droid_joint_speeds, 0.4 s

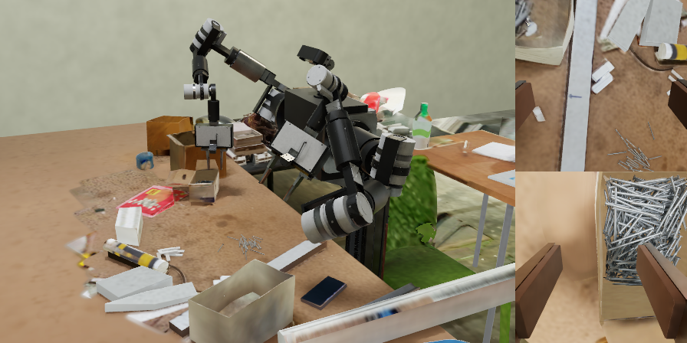R joints 33 80 -23 -99 122 71 12, 347 -212 132, 0 0 -100, 91 -42 0, 42. L joints -12 49 -51 -115 91 -128 74, 374 476 303, 56 -1 -83, 52 -77 36, 74. Camera 857 1677 822, -32 -88 -34, -94 34 0

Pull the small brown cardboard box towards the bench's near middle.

[-0.05, 0.02, -0.02, 0.01, -0.02, -0.02, -0.01, 0.71, 0.00, 0.00, 0.00, 0.00, 0.00, 0.00, 0.00, 0.00]
